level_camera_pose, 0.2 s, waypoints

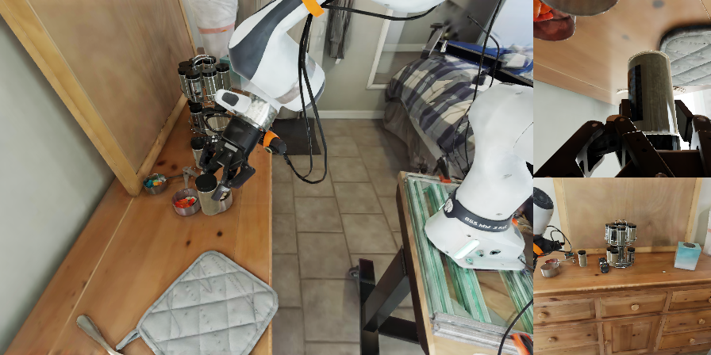R -128 406 389, -51 64 -57, 75 1 -66, 43. Camera 545, -1 69 73, 100 1 0
R468601347449564443575501434043

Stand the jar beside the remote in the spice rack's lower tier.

R473598358445563446570500429003
